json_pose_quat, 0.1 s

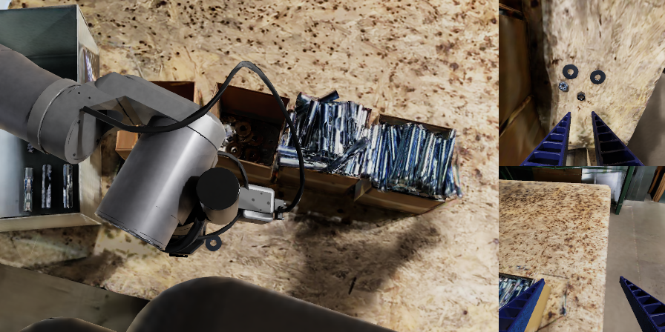R 437 -313 199, 78 23 -59, 26 -96 -2, 103. L 221 116 59, -1 -1 -100, -97 -23 1, 29. Camera 148 6 737, 24 7 -97, 29 -96 0
{"right": {"position": [0.437, -0.313, 0.199], "rotation": [0.070, -0.884, -0.114, -0.449], "gripper": 0.103}, "left": {"position": [0.221, 0.116, 0.059], "rotation": [0.005, 0.785, -0.620, -0.001], "gripper": 0.029}}

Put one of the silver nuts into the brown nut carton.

{"left": {"position": [0.220, 0.119, 0.040], "rotation": [0.002, 0.793, -0.610, -0.004], "gripper": 0.030}}
